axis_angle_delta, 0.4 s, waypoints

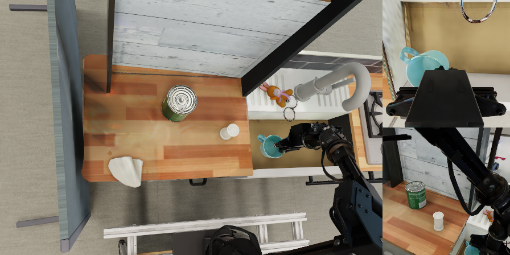R 259 -159 8, 0 8 -100, 10 -99 -7, 5. Camera 126 266 710, 21 -24 -95, 4 -97 26

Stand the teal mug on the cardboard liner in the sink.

position: -0.2 -0.7 -7.0; rotation: 0.20 0.21 -0.96 4.1; gripper: 0.0
